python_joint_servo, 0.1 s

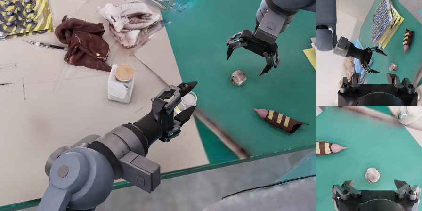R joints -143 -45 93 89 2 9 -66, 492 -238 64, 0 0 -100, 64 76 0, 90. L joints 74 -53 -13 -133 35 -9 35, 361 -30 201, 51 -82 -26, -46 -1 -89, 59. Camera 38 199 852, 43 -21 -88, -23 -97 12
right.servo_j([-2.493, -0.780, 1.619, 1.547, 0.040, 0.153, -1.150])
right.gripper.move(0.090)
left.servo_j([1.283, -0.933, -0.235, -2.316, 0.602, -0.150, 0.612])
left.gripper.move(0.059)

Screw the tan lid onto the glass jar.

right.servo_j([-2.493, -0.784, 1.620, 1.547, 0.042, 0.151, -1.153])
left.gripper.move(0.060)
